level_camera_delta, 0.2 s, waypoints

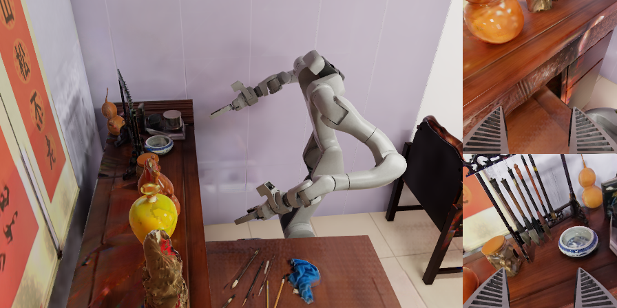R -91 991 1789, -88 45 -15, 3 38 93, 87. L 52 1167 1246, -66 67 34, 57 15 81, 85. Camera 1486, 0 56 83, 100 0 0

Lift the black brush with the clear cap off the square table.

R477511474481510500483 L503524480485522494491
